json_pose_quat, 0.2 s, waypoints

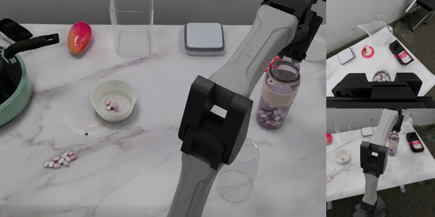R 296 -377 226, 38 -50 -78, -79 -61 1, 25. Camera -285 103 941, 59 -19 -79, -31 -95 0
{"arm": {"position": [0.296, -0.377, 0.226], "rotation": [0.148, 0.848, -0.413, 0.296], "gripper": 0.025}}

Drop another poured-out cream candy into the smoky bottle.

{"arm": {"position": [0.294, -0.367, 0.257], "rotation": [0.159, 0.841, -0.403, 0.324]}}
